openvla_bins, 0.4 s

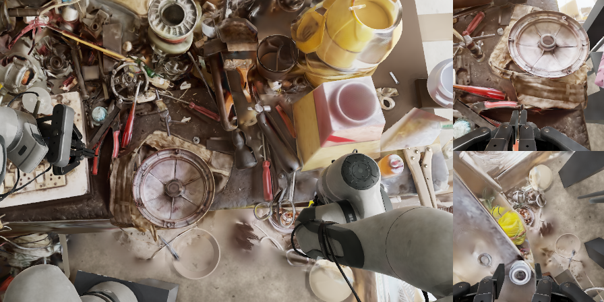R 241 111 1198, 0 21 98, -56 81 -18, 41. L -323 5 1096, 47 21 86, -4 97 -22, 7. Camera 1212, 0 -21 -98

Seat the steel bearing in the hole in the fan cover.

128 128 129 128 128 128 104 163 136 133 127 129 138 0
